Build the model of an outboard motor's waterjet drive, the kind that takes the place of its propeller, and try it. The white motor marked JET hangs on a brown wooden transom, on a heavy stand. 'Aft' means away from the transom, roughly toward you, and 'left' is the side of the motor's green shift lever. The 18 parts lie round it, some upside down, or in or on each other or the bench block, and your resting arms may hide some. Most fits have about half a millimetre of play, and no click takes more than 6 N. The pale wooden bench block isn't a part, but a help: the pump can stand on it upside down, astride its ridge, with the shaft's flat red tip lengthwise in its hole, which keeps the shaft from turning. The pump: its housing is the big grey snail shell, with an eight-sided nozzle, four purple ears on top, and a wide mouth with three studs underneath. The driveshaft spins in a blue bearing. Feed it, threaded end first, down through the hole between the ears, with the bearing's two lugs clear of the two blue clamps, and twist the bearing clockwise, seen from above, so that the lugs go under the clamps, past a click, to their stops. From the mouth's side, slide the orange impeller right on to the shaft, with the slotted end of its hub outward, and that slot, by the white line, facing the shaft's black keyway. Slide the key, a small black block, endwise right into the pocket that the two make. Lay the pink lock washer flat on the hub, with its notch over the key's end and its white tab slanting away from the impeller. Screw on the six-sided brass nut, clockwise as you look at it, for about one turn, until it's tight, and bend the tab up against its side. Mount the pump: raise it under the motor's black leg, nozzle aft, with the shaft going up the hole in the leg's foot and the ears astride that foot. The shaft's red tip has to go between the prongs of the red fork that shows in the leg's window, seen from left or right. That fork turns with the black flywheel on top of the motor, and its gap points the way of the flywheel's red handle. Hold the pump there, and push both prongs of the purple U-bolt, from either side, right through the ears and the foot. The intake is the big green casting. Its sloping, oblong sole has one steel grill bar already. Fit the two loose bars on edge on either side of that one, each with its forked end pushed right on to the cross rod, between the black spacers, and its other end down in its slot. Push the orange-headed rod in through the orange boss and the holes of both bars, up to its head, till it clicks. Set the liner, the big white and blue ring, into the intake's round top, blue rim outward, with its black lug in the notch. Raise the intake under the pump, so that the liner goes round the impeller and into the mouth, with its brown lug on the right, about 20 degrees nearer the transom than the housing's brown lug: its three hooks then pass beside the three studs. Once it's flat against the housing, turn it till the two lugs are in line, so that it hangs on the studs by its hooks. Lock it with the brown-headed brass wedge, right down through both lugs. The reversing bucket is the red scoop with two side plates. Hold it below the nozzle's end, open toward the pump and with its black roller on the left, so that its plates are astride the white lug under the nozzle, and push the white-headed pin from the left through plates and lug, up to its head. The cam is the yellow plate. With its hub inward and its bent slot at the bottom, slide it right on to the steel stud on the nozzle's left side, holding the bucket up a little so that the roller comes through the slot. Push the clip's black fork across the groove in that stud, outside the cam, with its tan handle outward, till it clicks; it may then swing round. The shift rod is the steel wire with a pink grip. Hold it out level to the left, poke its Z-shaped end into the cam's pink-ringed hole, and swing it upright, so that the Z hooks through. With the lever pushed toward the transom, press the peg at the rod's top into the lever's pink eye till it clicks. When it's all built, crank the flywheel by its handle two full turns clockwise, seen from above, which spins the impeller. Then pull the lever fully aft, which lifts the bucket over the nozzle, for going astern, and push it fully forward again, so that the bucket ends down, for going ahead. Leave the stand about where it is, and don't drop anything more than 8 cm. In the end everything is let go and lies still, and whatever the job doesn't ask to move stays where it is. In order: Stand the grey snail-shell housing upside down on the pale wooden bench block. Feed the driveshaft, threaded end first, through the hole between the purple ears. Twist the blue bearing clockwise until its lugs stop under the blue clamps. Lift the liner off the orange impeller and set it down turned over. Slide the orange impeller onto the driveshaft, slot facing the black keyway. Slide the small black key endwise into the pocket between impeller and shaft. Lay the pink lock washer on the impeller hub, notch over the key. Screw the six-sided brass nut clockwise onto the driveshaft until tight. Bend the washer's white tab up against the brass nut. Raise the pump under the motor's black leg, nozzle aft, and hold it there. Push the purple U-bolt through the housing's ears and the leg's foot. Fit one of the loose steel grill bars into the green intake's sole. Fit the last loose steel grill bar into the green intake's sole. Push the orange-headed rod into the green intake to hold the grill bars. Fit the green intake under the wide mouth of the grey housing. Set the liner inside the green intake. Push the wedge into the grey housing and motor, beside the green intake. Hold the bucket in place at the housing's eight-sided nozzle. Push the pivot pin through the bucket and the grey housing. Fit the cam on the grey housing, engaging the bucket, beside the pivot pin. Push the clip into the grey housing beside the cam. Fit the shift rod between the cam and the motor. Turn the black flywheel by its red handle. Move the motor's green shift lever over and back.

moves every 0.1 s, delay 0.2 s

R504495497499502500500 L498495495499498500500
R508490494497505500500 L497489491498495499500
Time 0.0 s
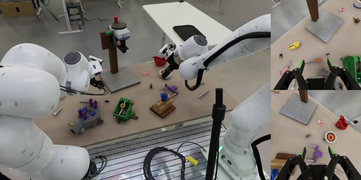C542 R541684494466584543558483579087e624577388 L438685464505587549594512468088e426576332

R516477487494510499500 L493476480496490498500
R521469482493513499500 L491469473494487498500
R525463479492515498500 L489464468493486498500
R526464479491516498500 L489464468493485498500
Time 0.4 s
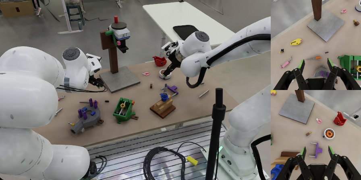C542 R545679491471586541566487574087e628578381 L436679459503589546597508477088e427577324

R525465480490517498500 L489464468492485498500
R525464480491517499500 L490463468492484498500
R525464479491516499500 L490462468493484497500
R525464479491516499500 L490464469493485497500
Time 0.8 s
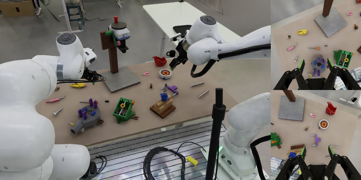C542 R556664483482592535582494557087e634583365 L432664446497593536600504499088e429582305

R524466481491515498500 L490466470493486497500
R523467482491514498500 L491466472493486498500
R516476486493511499500 L494475479495489498500
R510483490496507500500 L496484485496493499500
